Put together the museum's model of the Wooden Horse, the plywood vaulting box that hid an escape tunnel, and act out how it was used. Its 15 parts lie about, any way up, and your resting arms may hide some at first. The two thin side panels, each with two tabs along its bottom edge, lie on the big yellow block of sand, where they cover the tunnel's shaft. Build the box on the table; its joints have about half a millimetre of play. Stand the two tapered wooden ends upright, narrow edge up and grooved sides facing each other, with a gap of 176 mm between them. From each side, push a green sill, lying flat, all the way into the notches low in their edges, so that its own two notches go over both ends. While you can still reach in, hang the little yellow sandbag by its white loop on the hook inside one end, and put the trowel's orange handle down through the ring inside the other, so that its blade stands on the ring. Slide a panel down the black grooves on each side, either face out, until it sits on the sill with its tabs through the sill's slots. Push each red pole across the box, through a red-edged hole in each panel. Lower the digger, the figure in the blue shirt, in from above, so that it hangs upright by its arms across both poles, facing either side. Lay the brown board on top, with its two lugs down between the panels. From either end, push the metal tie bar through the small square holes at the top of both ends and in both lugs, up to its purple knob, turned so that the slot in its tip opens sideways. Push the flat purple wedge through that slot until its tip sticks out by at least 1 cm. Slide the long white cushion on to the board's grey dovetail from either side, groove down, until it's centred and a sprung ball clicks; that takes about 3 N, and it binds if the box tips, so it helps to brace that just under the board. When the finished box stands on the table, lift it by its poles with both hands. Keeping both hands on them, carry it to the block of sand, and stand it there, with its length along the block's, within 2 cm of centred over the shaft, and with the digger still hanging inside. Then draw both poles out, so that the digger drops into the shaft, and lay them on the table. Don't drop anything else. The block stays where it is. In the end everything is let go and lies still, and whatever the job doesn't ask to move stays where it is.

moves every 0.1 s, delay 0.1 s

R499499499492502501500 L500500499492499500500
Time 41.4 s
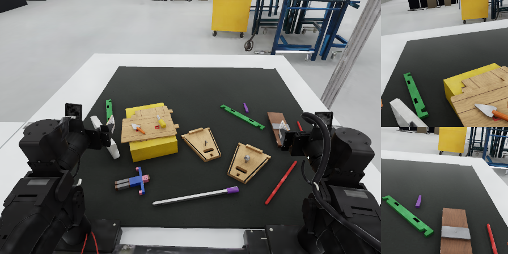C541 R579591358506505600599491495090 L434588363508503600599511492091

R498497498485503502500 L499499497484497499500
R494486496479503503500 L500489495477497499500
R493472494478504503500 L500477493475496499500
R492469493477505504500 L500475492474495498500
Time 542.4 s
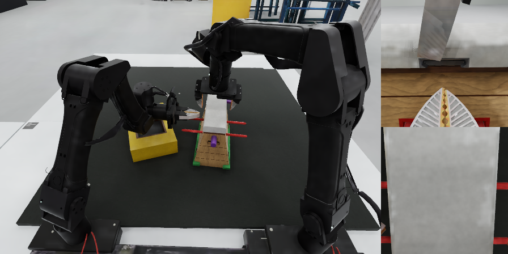C541 R523598385503596526599501486090 L509604385599499486486500401000

L501503500
L501503500
L501503500
L501503500
L501503500
L501503500
L500503500
L500503500
L500503500
L500502500
L500502500
L500503500
L500502500
L500502500
L500502500
R500495497 L498503502500496502530
R501490494499500499500 L497504504501492503530
R501483493 L494503505502488506520
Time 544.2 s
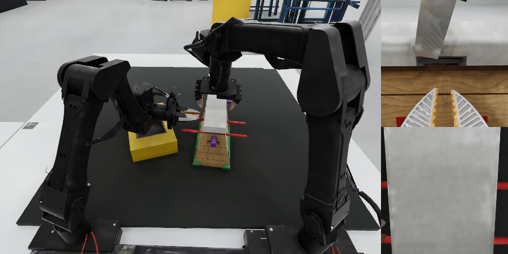C541 R523597385503596526599500486090 L509606384599500486486498401019

R501479492 L492495507505485507500
R502483493 L489486509509483510500
R504488492499501499500 L486487509511482513500
R513488486499501499460 L483491509511482517500
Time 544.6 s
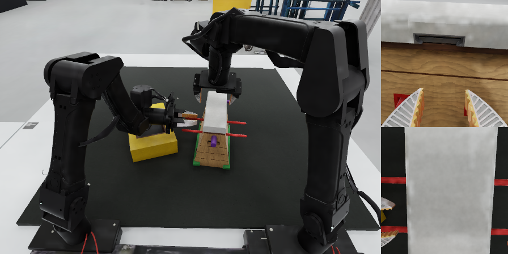C541 R522592385502596527599501487090 L507607383600508498498497400029

R521485480499500499460 L480494507511482521500
R527479475501496499460 L480496505511485524500
R532474472503492499479 L479497503510487527500
R528476477506484499488 L480498501510491529500
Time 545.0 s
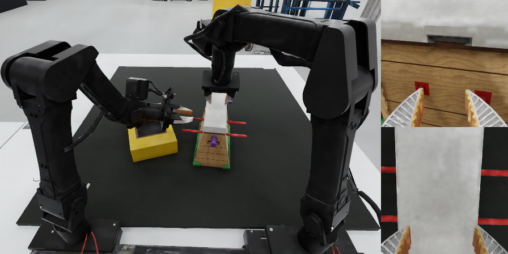C541 R524591382503597526599500488042 L503605384597522513512506401029

R525483485507479498500 L480497500509494530500
R521492491507476497500 L482492503510497530500
R516495496508474497500 L483487503511500529500
R513495498509472499500 L487488503511504529500
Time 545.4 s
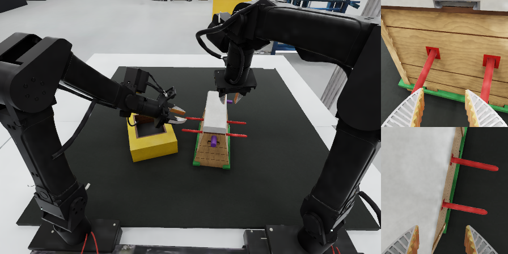C541 R532586374501595530600496508031 L497607385584549523517517403029

R511492498510471500500 L489491504510506529500
R510491498511471501500 L493495508509508529500
R508491498511470501500 L495500510508509529500
R507492498511470501500 L497507512506509528500
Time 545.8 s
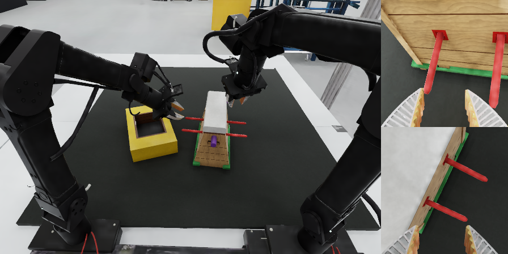C541 R536586373497594535594491533031 L495605387569568525506529404029

R506492498511470502500 L497513511504509527500
R506496499511470502500 L498508509503507521500
R505499499512469502500 L499501508504506515500
R504506499512469502500 L499496505504504509500
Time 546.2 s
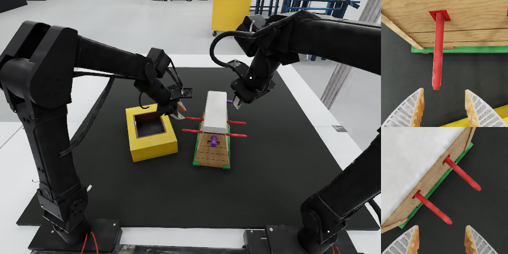C541 R540586372489592538582486556031 L496609391554581522492531405029

R503511499512468502500 L500493504503503505500
R503514499513468502500 L501492503503502503500
R502515500514468502500 L502491504503502501500
R502514499514468502500 L503490504503502501500
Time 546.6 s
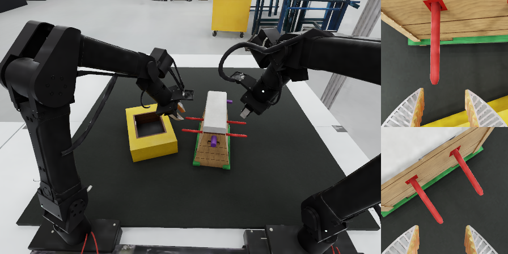C541 R544594370481591538563482575031 L495610391549584522489531406029

R501513500515468502500 L503490504502502500500
R501512500515468502500 L503491503
R501511499514470503500 L502495502
R498506500513475504500
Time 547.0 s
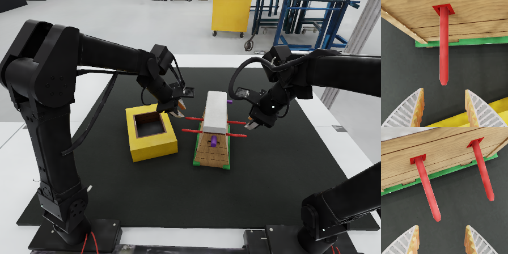C541 R547601369474589537544477587031 L495608392549584523488533406029

R497503500512479504500
R496501500510482504500
R498501499509485504500
R499502498508487504500
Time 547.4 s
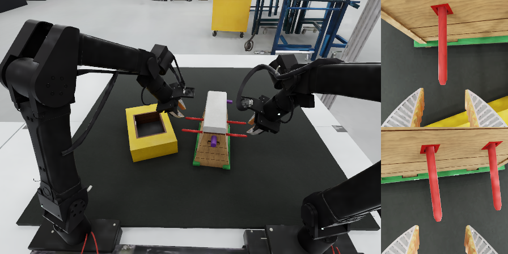C541 R549606368467587536524471593031 L495608392549584523487533406029

R498503497506489505500
R498503497505491505500
R499503497504493505500
R499504496503494505500
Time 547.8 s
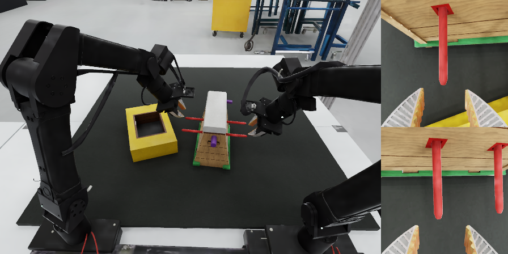C541 R550607368465586536516468593031 L495608392549584523487533406029

R498503496503496505500
R497502497502496505500
R496500498502497505500
R496499498502498505500
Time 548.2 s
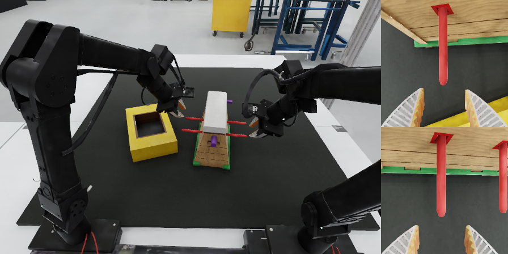C541 R551609368464586535514467594031 L495608392549584523487533406029

R497499498502498506500
R497499498502498506500
R497499498502499505500
R496498499502499503500
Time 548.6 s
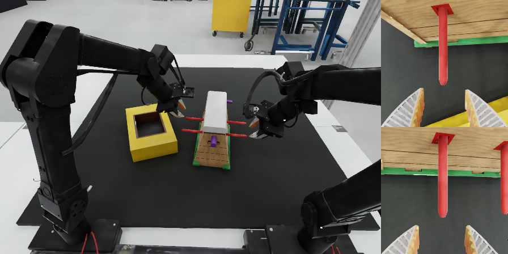C541 R551609367462585535514468594031 L495608392549584523487533406029

R497496500502499502500
R498495500
R499497500
hold
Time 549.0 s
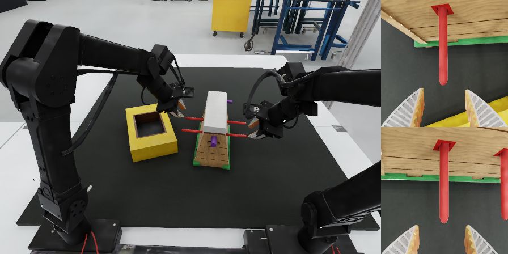C541 R550609367459584536514467593031 L495608392549584523487533406029

hold
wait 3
R498504503500501500500 L504503502501500500500
R495508507501501500500 L508507504
R493513509 L511512506
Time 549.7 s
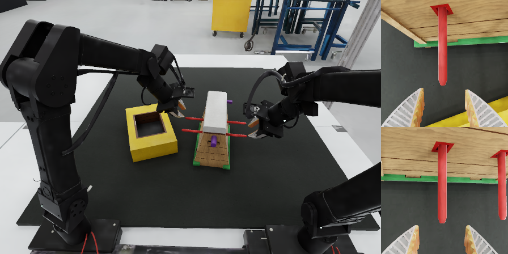C541 R549608368459583537514466593031 L496609392549584522487532406029

R491516510 L511513508
R492517509 L508510509503498499500
R494516509 L506507509503497499500
R496514508 L505506508503497499500
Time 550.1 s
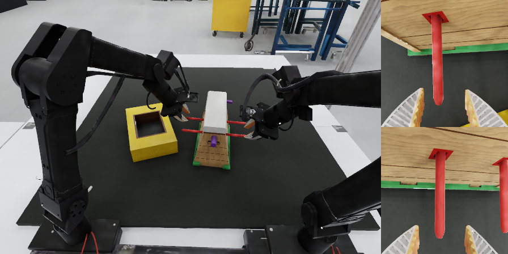C541 R547611370458582538513464592031 L499613393550584521485532406029

R496514506499502499500 L504509506502497500500
R496515505498502498500 L503511505
R498513504498502498500 L501510504500497501500
R498514503497503498500 L500510503500497502500
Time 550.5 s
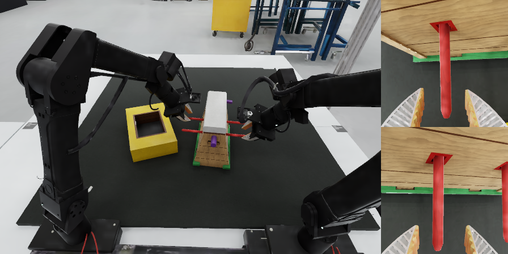C541 R546614371457582538513464592031 L501614394551583522485534407029

R498515502496503498500 L499510503500497502500
R499514501496502498500 L499508503500497501500
R500512501497502498500 L499505504501497501500
R501509501497502498500 L498504504501497501500
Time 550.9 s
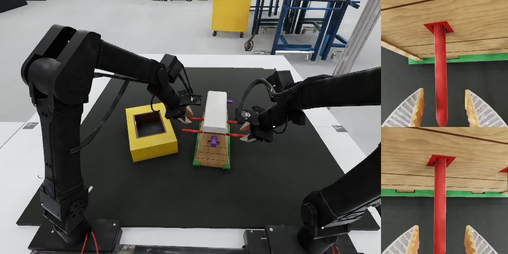C541 R545615371457582538513464593031 L502616394550584521485533407029

R501508501497502498500 L498503503501497501500
R501508501497502498500 L497503503501497501500
R501508501497502498500 L497504503501497501500
R500506501498502498500 L497504502500497502500
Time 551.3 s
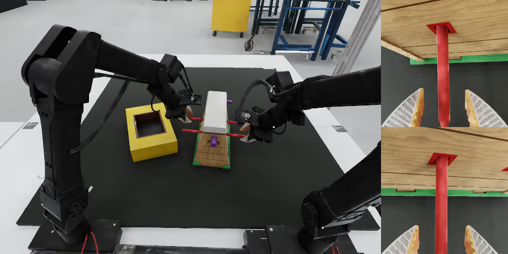C541 R545616371458583537513465593031 L502616394551583522486533407029

R500503502 L497504501
R500500502 L497505499
R500499502 L498504498
L498502498
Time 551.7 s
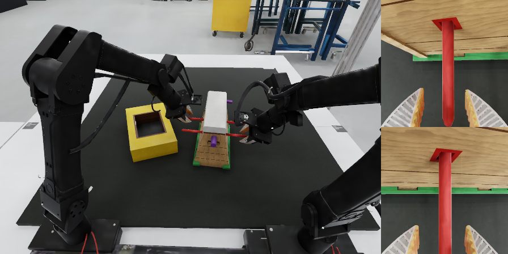C541 R545618371459584536514467593031 L502616395549584524487534407029

L499502498
L499502498
L499502498
L499502498
L499502498
L499502498
L499502498
L499502498
L500501498
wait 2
R500499501500500500469 L500500499500501500470
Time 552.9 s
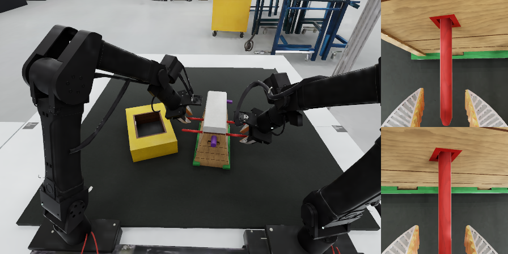C541 R545618371460584536514467593031 L501617395549584524488533407029

R500499501500500500469 L500500499500500500470
R500499501500500500488 L500500499500500500489
R500500499500500500494 L500500500500500500494
R500499500500500500494 L500500500500500500494
